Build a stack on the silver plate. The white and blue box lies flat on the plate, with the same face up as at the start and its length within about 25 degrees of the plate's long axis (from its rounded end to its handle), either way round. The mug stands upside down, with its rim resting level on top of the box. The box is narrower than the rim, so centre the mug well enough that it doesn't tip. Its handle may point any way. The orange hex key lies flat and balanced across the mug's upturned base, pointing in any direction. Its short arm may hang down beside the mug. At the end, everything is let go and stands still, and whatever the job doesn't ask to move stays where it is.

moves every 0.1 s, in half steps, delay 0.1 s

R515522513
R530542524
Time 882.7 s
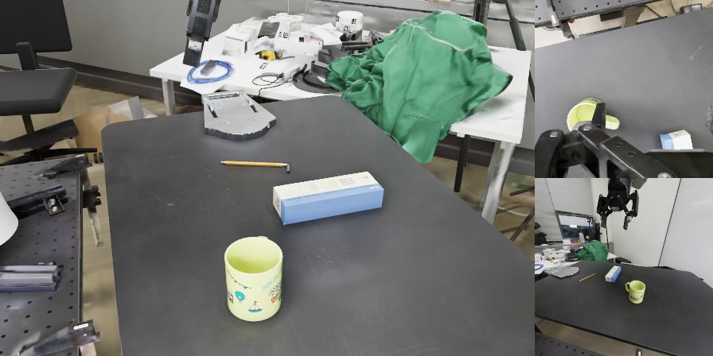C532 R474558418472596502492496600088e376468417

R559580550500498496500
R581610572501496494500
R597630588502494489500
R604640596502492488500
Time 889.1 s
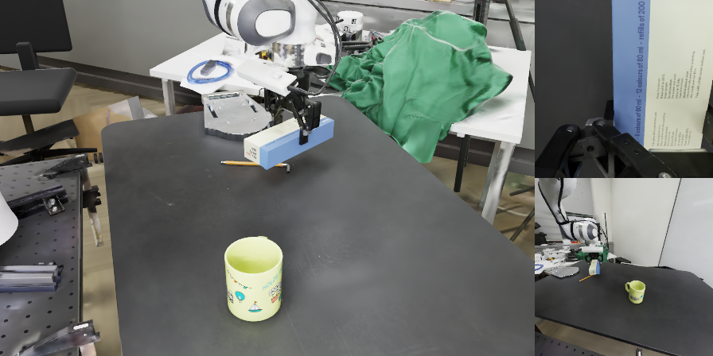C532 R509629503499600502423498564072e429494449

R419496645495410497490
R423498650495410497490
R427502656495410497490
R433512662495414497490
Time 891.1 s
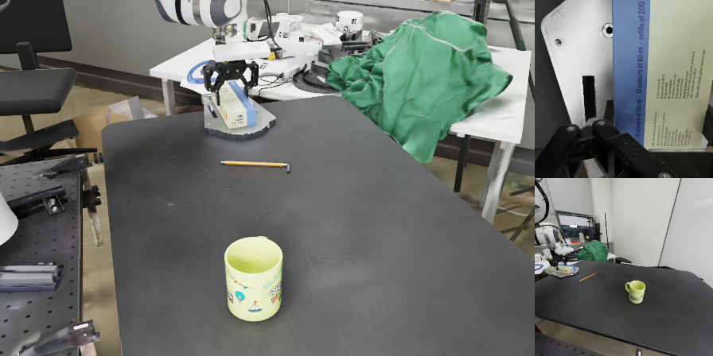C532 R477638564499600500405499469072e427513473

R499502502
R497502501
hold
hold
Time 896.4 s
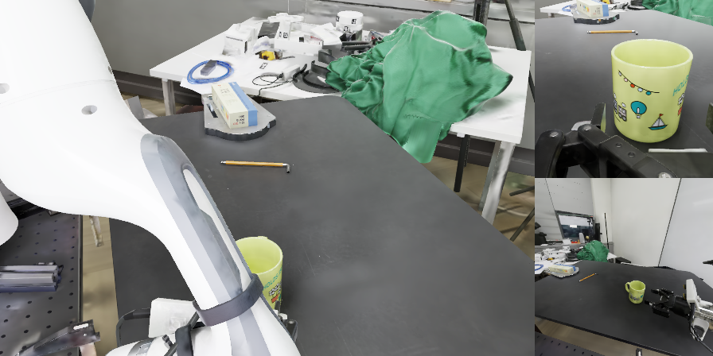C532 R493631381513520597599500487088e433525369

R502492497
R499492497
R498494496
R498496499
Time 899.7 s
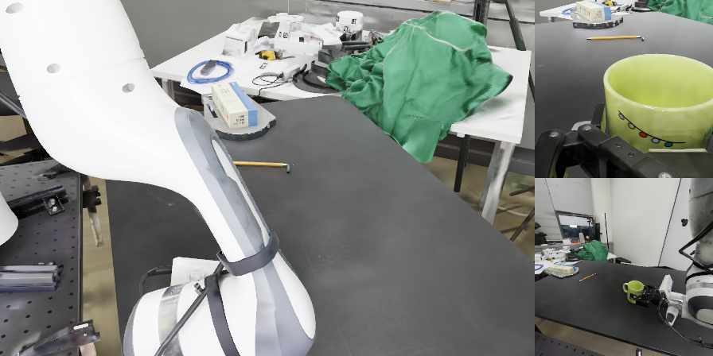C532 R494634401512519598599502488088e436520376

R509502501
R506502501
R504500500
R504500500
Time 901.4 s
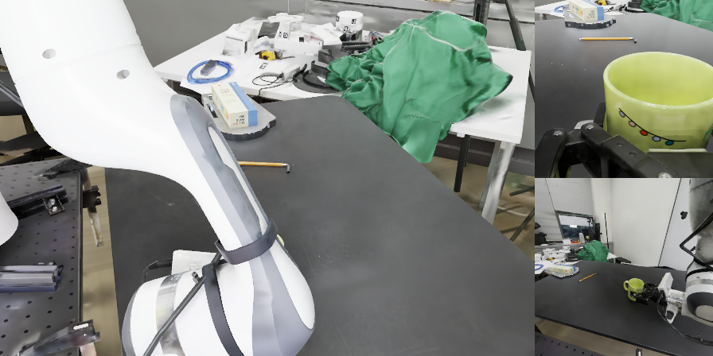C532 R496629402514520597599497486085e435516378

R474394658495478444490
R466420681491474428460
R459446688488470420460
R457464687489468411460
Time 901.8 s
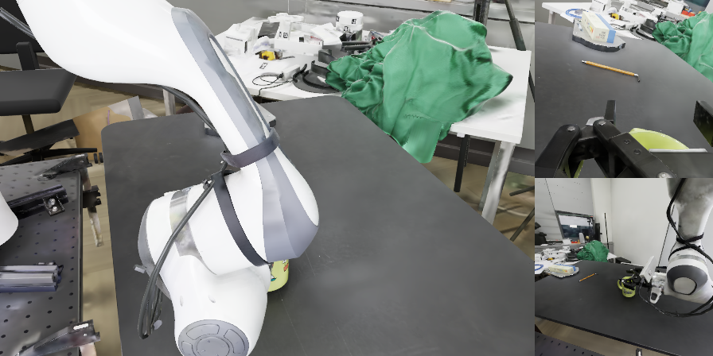C532 R495614424509518598595468497068e431502386

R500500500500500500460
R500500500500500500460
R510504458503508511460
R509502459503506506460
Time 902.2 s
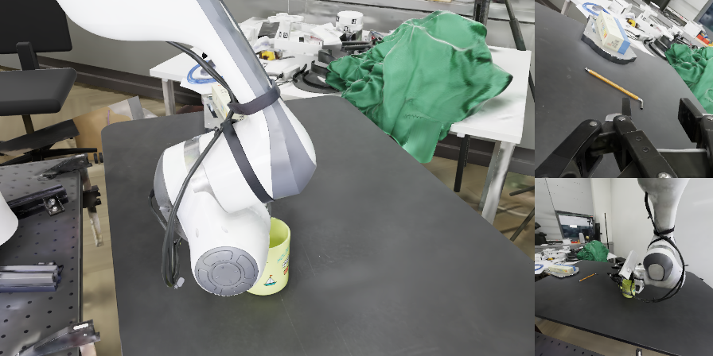C532 R492612439504520598587451507043e430496394

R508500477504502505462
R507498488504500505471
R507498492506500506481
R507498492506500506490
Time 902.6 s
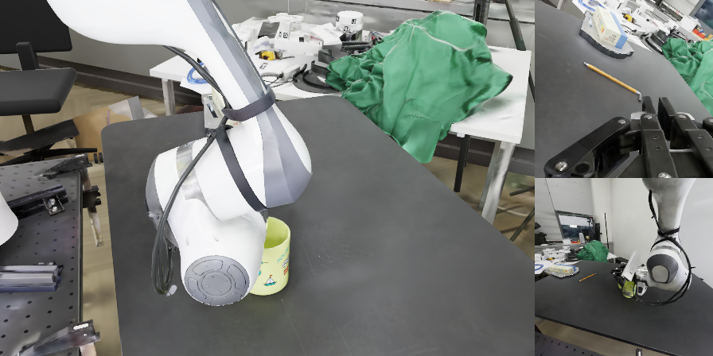C532 R492613436506520598587451505006e430496393

R507498492504500505500
R507498492
R507498492
R503500495
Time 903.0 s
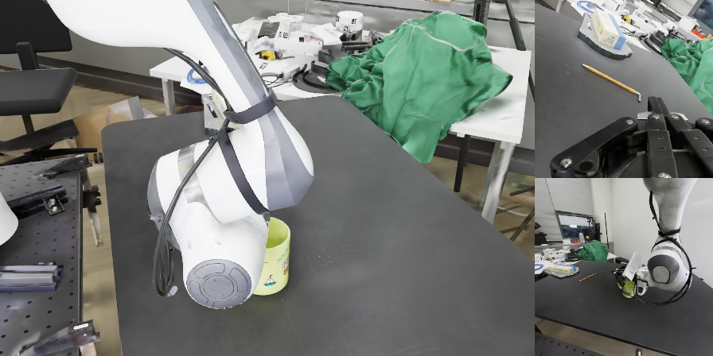C532 R493612436506519598588453504000e430497392

hold
hold
hold
hold
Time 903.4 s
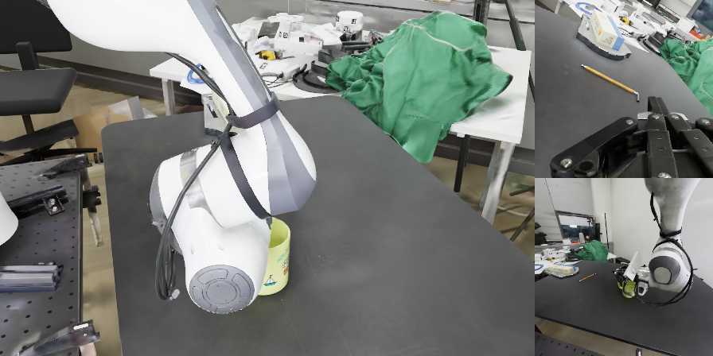C532 R493613435506518598588453503000e431498392

hold
R498482487500498500540
R497464473501498503540
R501464427499502513540
R503468386500506523540
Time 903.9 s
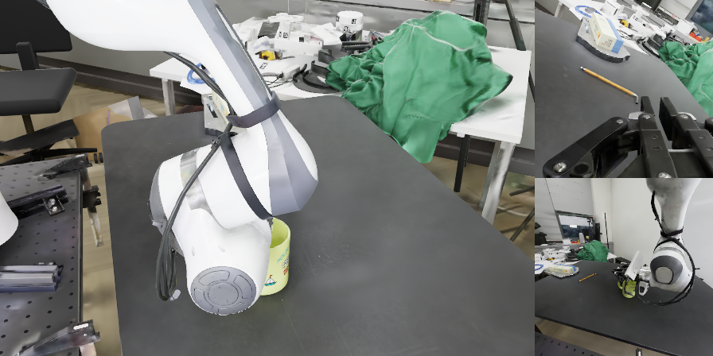C532 R493611433505517598589454503017e430498391

R506486353500510537540
R510506338501512547540
R515538338504512553540
R519566347505510556539
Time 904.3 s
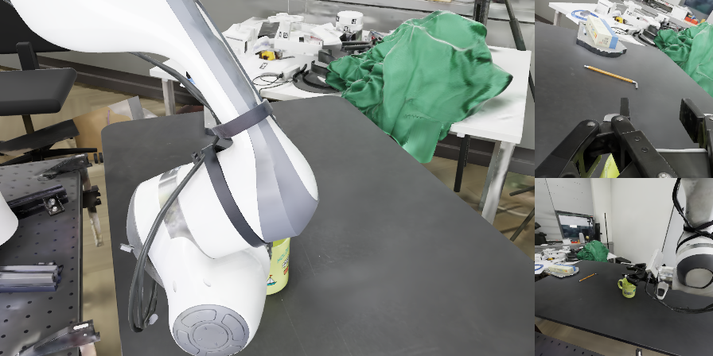C532 R494607412508519598596471497054e429500386

R521598374508508551530
R523622400506506545521
R518620444505502531512
R516608477504498521500
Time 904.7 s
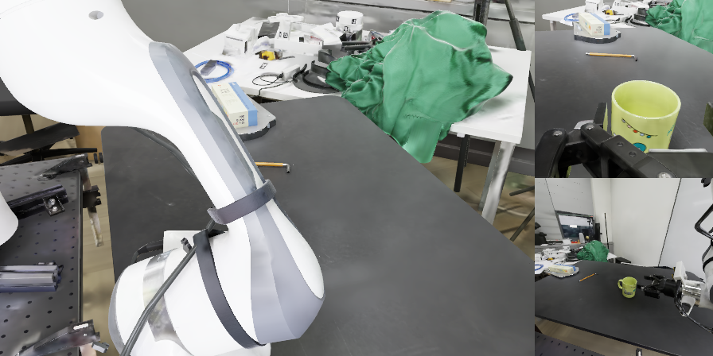C532 R496619393511519598599496490087e432513377

R513570498503496511500
R511536502501496505500
R512510502
R511498502
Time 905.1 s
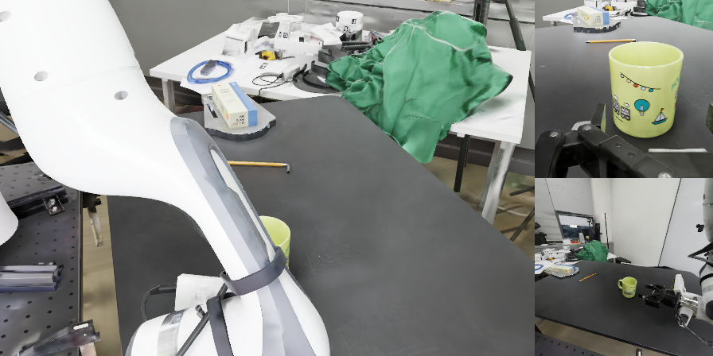C532 R496630391510517598599503489088e436524373

R510496503
R506500506
R503502506
R500502507
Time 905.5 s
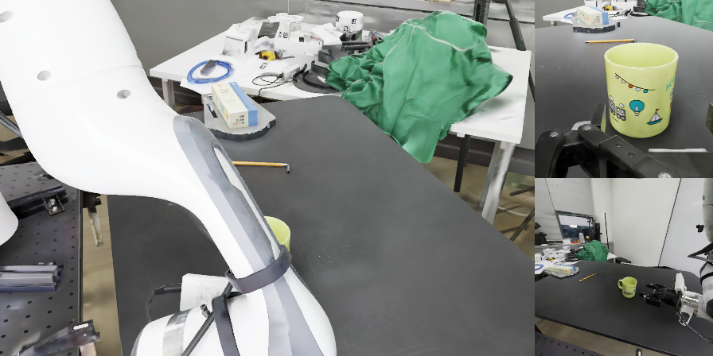C532 R498630390509517598599503490088e436525373

R500502504
hold
hold
hold
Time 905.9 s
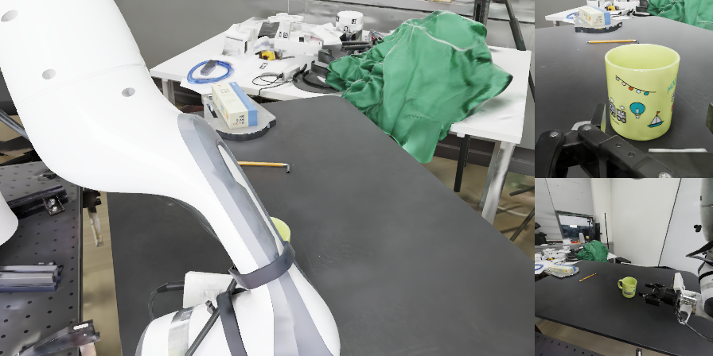C532 R498630391508517598600503491088e436525374

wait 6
R499508525498498496500
R499512550496498495500
R498518580497496494500
R497520602495496493500
R496514595495498493500
R499506578495500493500
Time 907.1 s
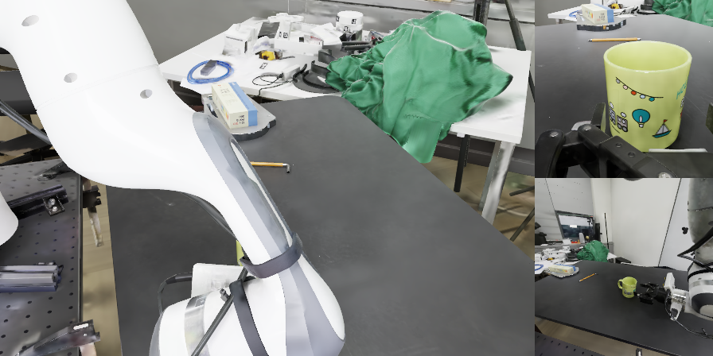C532 R498633400506518598600503494088e438525376

R501496558497504494500
R501492547498506492500
R501492542498508492500
R502494545498508492500
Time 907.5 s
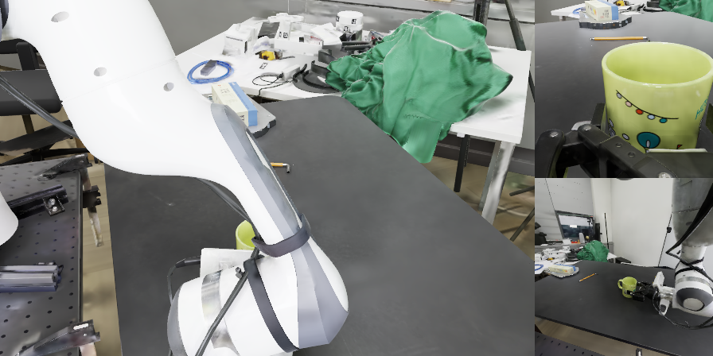C532 R498635409504519598600503496088e440523379

R501492535497506494500
R501490526497506494500
R502488517497506494500
R501488510497506494500
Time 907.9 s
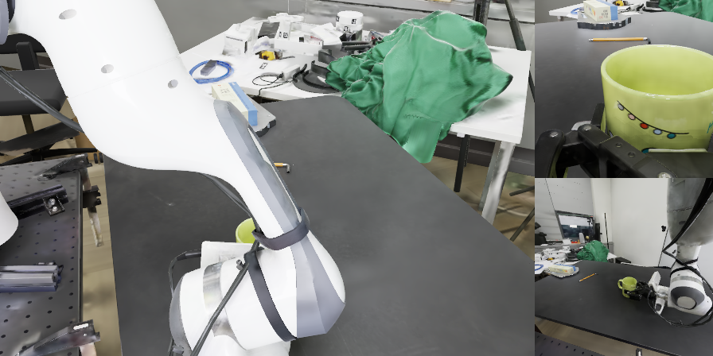C532 R498636413504519598600503495088e440522381

R502488508499506495500
R502490508500506493500
R499490509499504495500
R499494506
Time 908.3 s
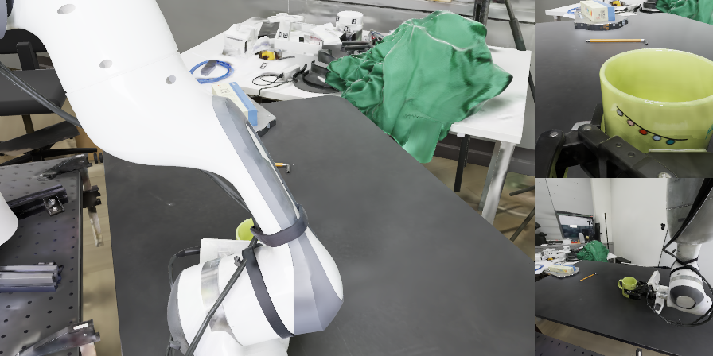C532 R499635413506519598600501494088e440521381

R498496503
hold
hold
R499504497
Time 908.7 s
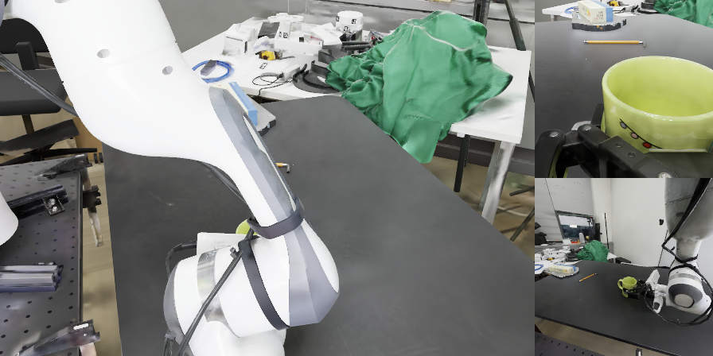C532 R498634414507519598600500493088e440519382

R499504497
R499504497
hold
hold
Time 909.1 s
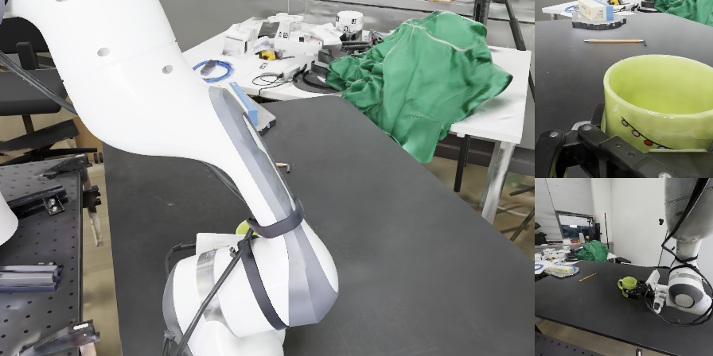C532 R498634414507520598600500493088e440519382

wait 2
R502502501500500500460
R502500501500500500460
R500500500500500500460
R500500500500500500460
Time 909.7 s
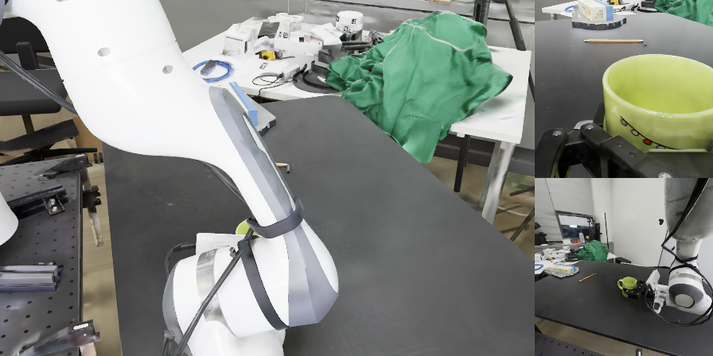C532 R498634414507520598600500493086e440519382

R500478500500500500460
R500456500
R496420530501496491490
R491386560500492479490
R482374612499484458490
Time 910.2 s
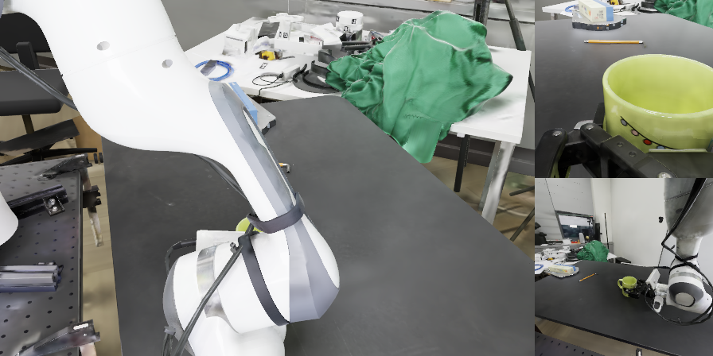C532 R499632415507520598600498493086e439516384

R472374654498478439490
R464396684497472420490
R456418694497468408490
R453438694499464398490
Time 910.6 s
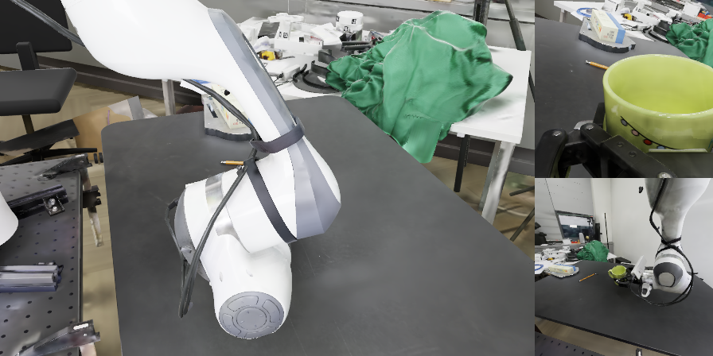C532 R497618436501518598594467505086e436504392

R454448688503462391490
R457456683506462386490
R461460676509460380490
R465464674512460378490
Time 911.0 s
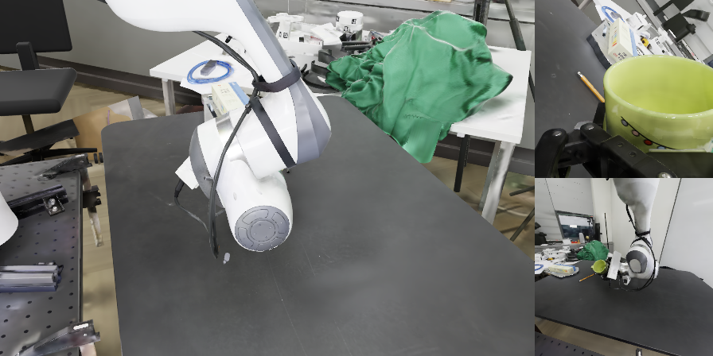C532 R491613465491519598560423520086e435498403

R469466671517458378490
R472468669521458378490
R474470670524458378490
R478476672528458378490
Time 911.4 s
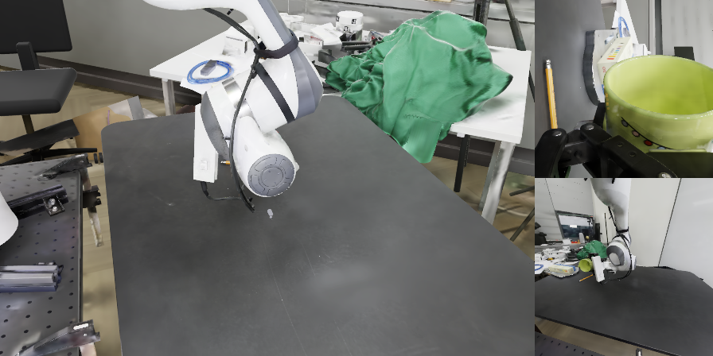C532 R485611492481520596500402520086e436497412

R483482675532458380490
R489488680536458380490
R495490686542458383490
R498494692544460387490
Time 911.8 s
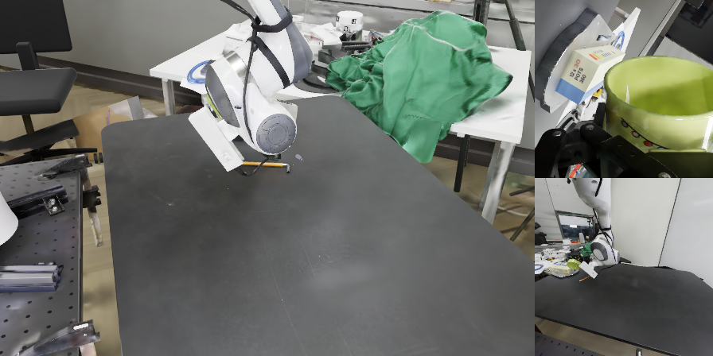C532 R478611518470522593441419500086e439499421

R500496696546460392490
R502502697547464402490
R504506698547466410490
R505516688542472423490
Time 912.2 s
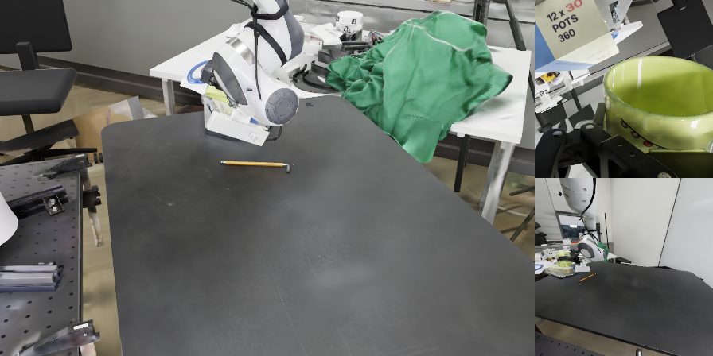C532 R473613546461522590412461472086e444507433

R507524677538476434490
R518530626528484456490
R530532577520490472490
R543526529516496484490
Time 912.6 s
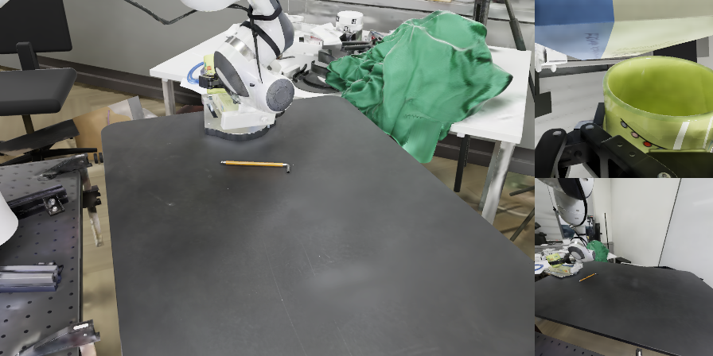C532 R468619569456521587410493457086e447518445

R550528497510500490490
R548538481507502492490
R549546475503502490490
R548546477502502489490
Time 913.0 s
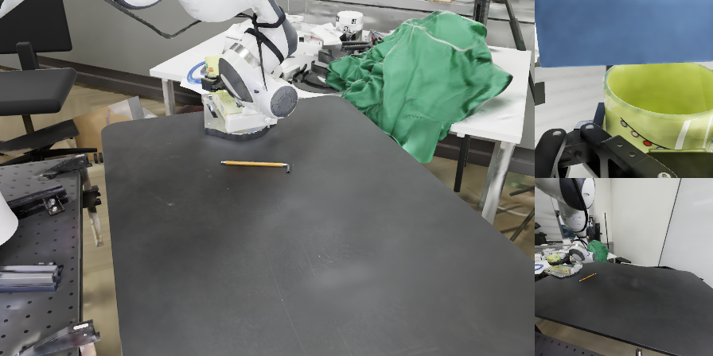C532 R469620571455517588411496455086e449524446

R546542480501502491490
R539532488501502491490
R534526492499502490490
R533524494499502490490
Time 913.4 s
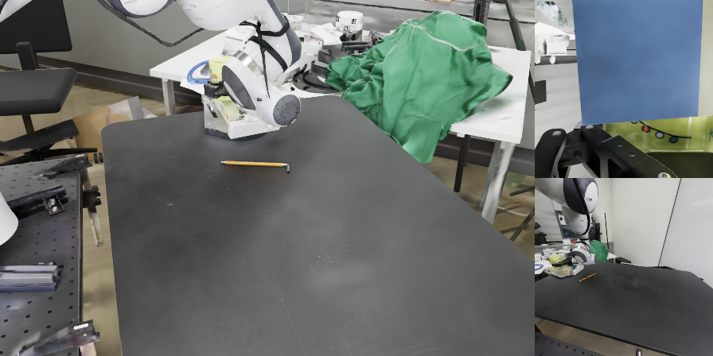C532 R471622569456517588410497456086e450526445

R533522494498502492490
R533522494498502492490
R533522496498502492490
R533522496498502492490
R533522496498502492490
R533522496498502492490
R533522496498502492490
R533522496498502492490
R533522496498502492490
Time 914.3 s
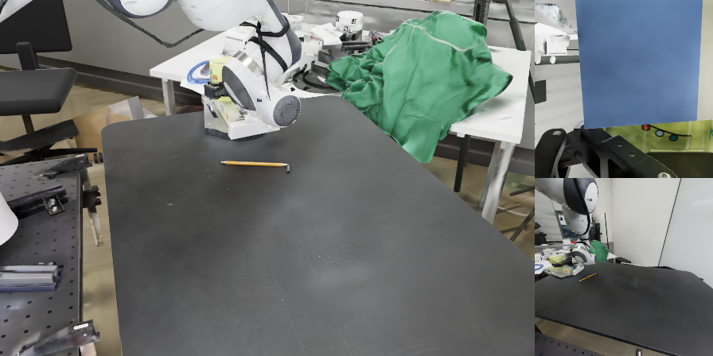C532 R471623569456517588411498455086e450526445

R533520496498502492490
R530520496497502494490
R530518496499502495490
R528518495499502495490
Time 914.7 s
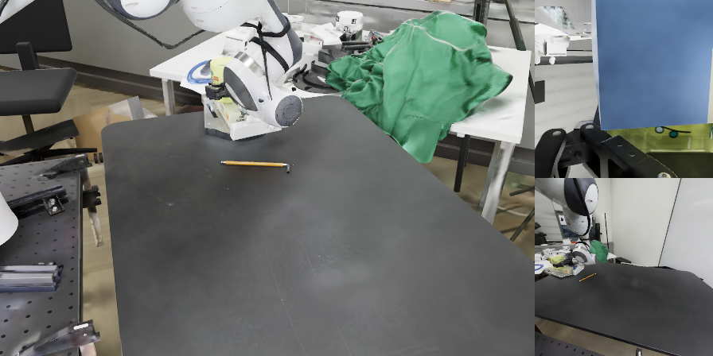C532 R471623569455517588411498455086e450526445

R527516497499504495490
R525516496499504495490
R525516496498504496490
R525516496
R525516496
R525516496
R525516496
R525516496
R525516496
R525516496
R514508496498504496514
R500502496
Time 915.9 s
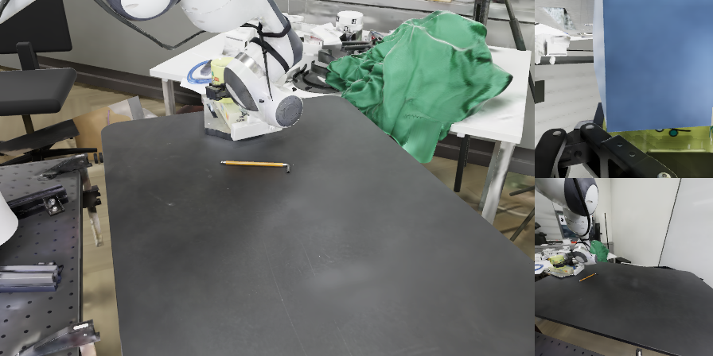C532 R472623569455517588411499455086e450527445

R511496476
R518486457
R534454425
R547428393500500496500
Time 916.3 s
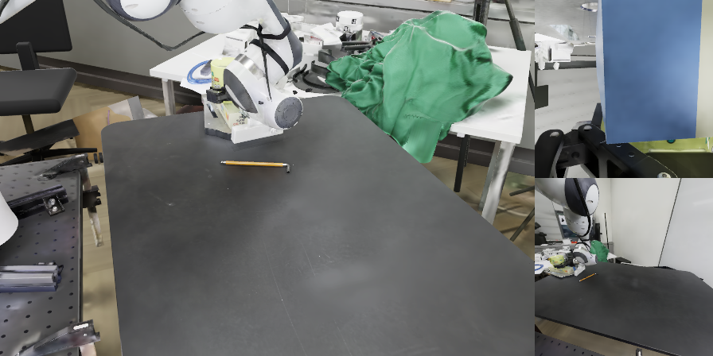C532 R473626567457519588410499457088e450526444

R549388371491494476500
R543358361480488459500
R528366359466478439500
R511386361457472427500
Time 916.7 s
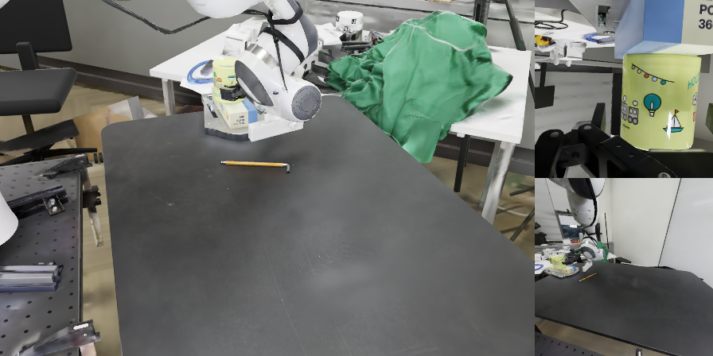C532 R484616552460527588410507457088e447516436

R500428367449468420500
R496464371446466418500
R495496375444460422500
R497514381443456426500
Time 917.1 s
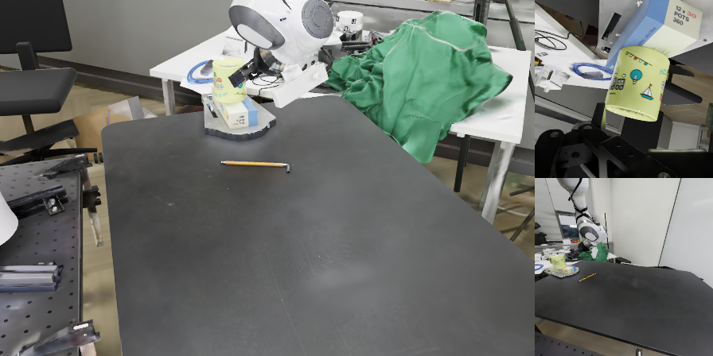C532 R490606534465561571425528440088e434495435

R501528385443452430500
R506538388443450435500
R510552390441446438500e456470516
R511562393440444445500
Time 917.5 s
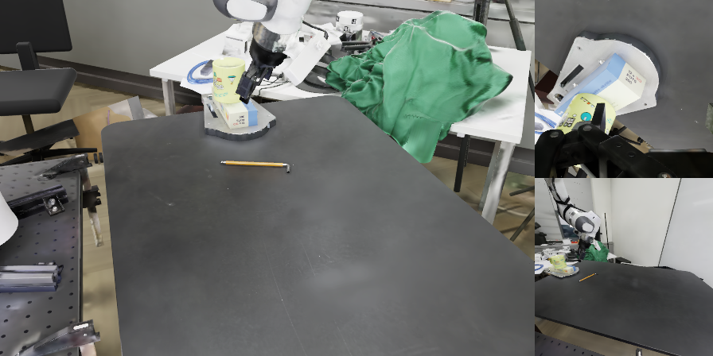C532 R492612519478588542454529416088e425487439

R508588401439448454500
R509608408442452460500
R505608438459468472500
R502604464473480482500
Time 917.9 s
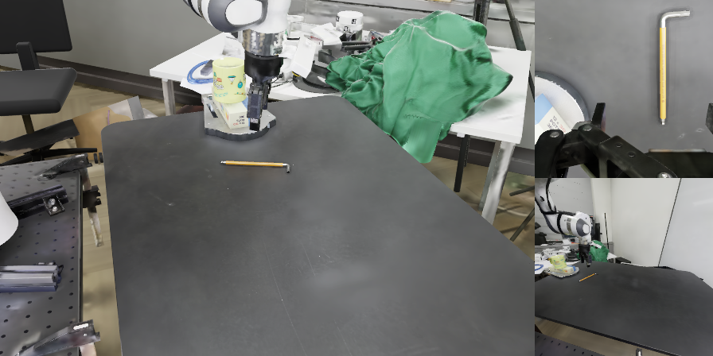C532 R495625504495599509486508401088e423488443

R501568482486492492500
R504536489493498496500
R508508493
R511492497
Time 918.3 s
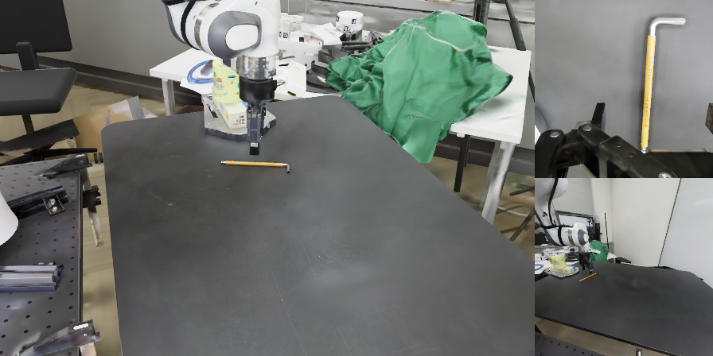C532 R494637501498600500494500400088e427492448

R509490501
R507492500
R503494499
R499496497
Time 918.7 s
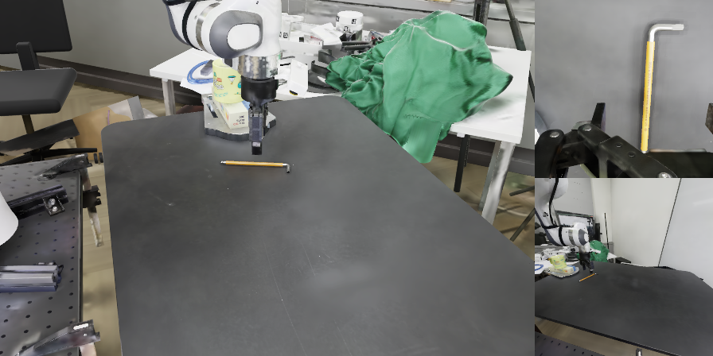C532 R495637501499600500493500400088e427492448

R499496497
R497496498
R497496498
R497496498
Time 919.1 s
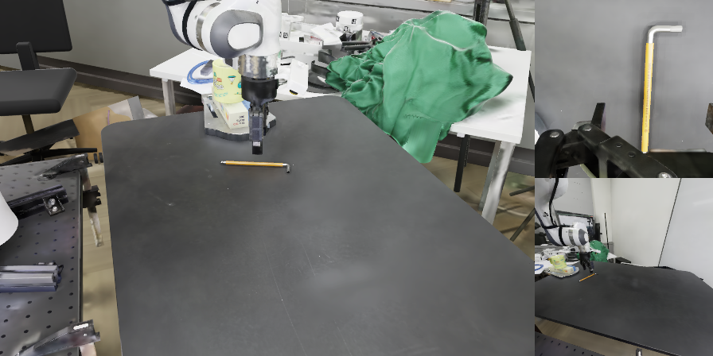C532 R495636501500600500492500400088e427492448

R497496498
R497498498
R497498498
R495500497
R495500497
R491524499500500500460
R488548500500498500460
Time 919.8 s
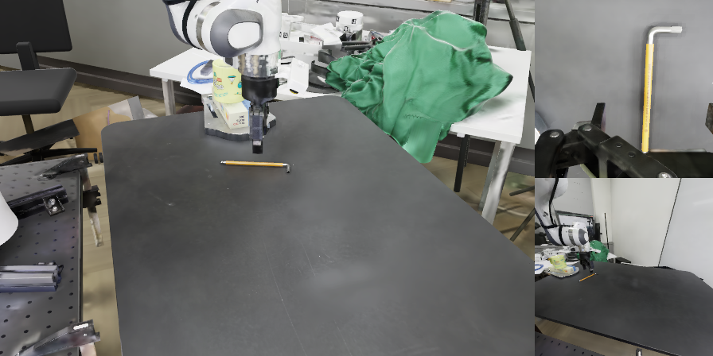C532 R495636501500600500492500400087e427492448

R490558501500498500460
R494562506503500499467
R502558508503500499477
R507552508502500497486
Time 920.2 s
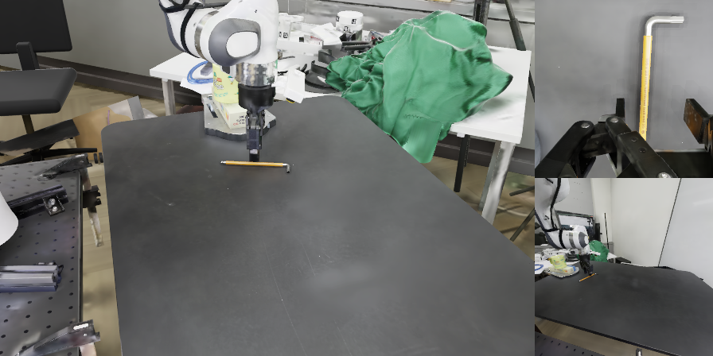C532 R493641500498600499493499400051e428494449

R511538509
R515526511
R516518512
R516514512
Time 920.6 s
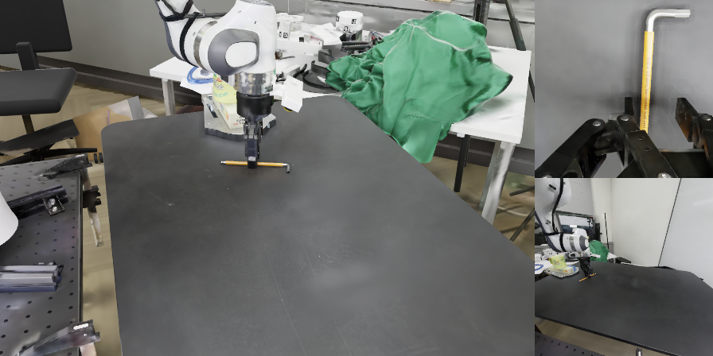C532 R492645499498600499493499400042e430496450

R515514511
R509512508
R507508504
R503504502
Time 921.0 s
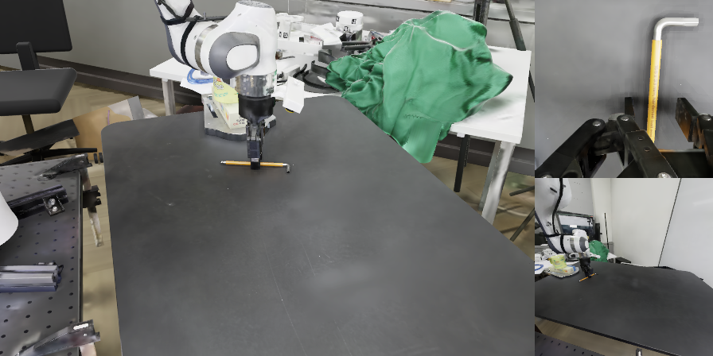C532 R494647501500600499493499400042e431497451

hold
hold
hold
hold
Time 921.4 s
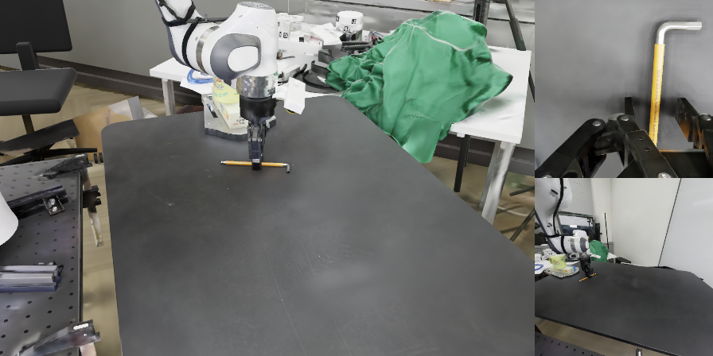C532 R494647501500600500493500400042e431498451

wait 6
R498498499500500500460
R498498499500500500460
R497498498499500502462
R496498495499500502472
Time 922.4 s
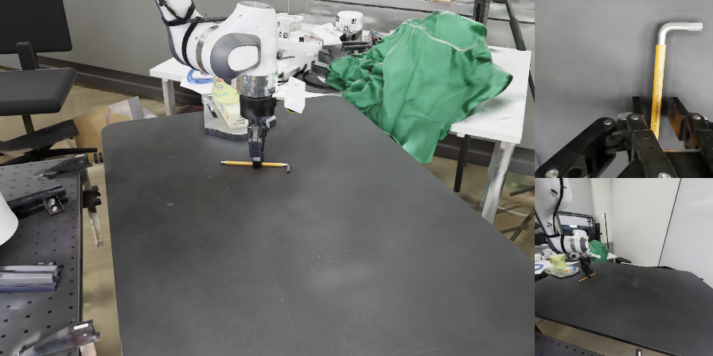C532 R494647501501600500493500400024e431498451

R496500495499500502481
R496500495499500502491
R496474495499500502493
R496450495499500502493
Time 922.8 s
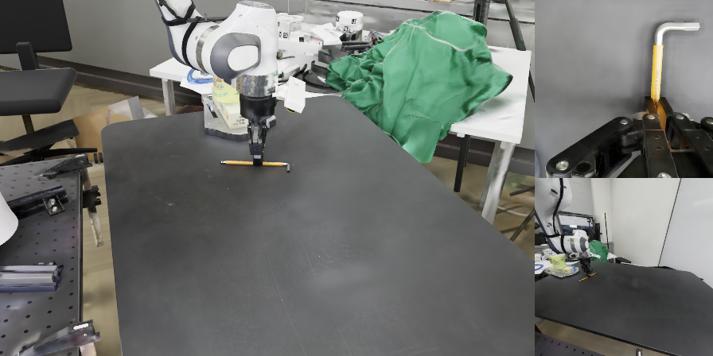C532 R494647501501600500493500400007e431498451

R489402515499500502493
R486362533
R472338569
R459332596
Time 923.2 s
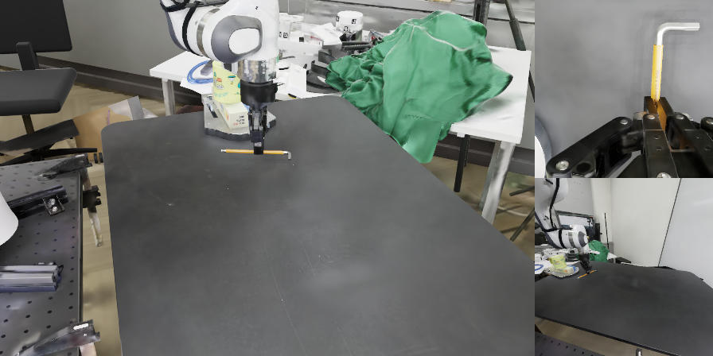C532 R495637503501600498493498400007e427493450

R450346623
R445364639
R446386651504502505493
R447402656504502505493
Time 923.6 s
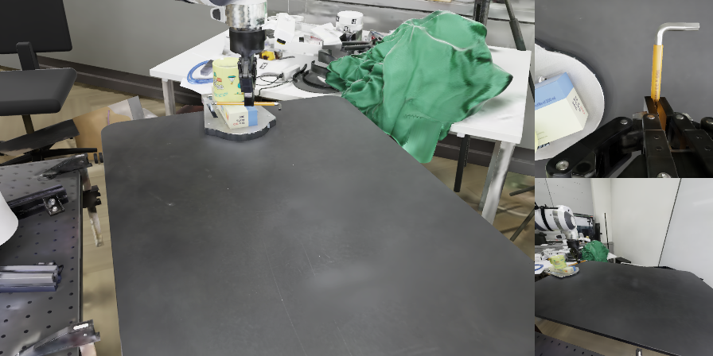C532 R489615520502600498494498400007e417486450

R449420665504502505493
R451430670503502506493
R454456672503502506493
R461478673503502506493
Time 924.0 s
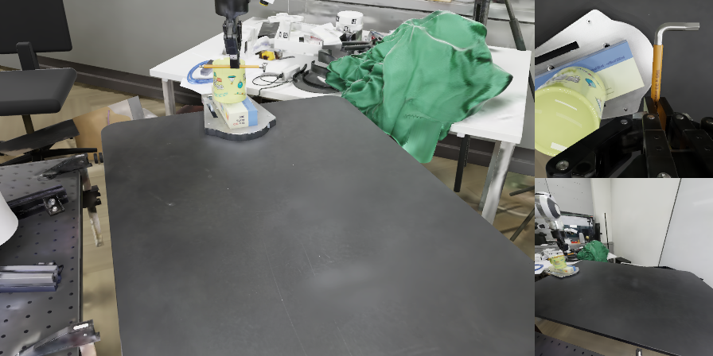C532 R480601542502600499494499400007e413486456

R475516636501502505493
R489546595
R503558555
R513556530
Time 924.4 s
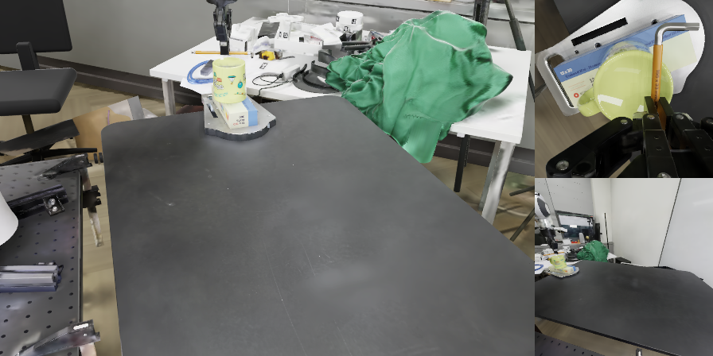C532 R473603560501600499493499400007e415493464

R516532521
R514512520
R511504518
R510504515
